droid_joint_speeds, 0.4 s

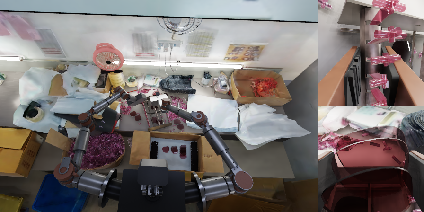R joints -5 104 -25 -30 48 36 77, 738 19 234, 83 25 -50, 30 -96 0, 57. L joints 10 72 -7 -50 99 -55 115, 677 138 207, 39 -35 -85, 27 -84 47, 17. Camera -94 -12 1430, 52 0 -86, 4 -100 2

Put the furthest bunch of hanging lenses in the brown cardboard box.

[0.07, -0.03, 0.01, -0.07, 0.04, 0.04, -0.01, 0.25, 0.00, 0.00, 0.00, 0.00, 0.00, 0.00, 0.00, 0.81]
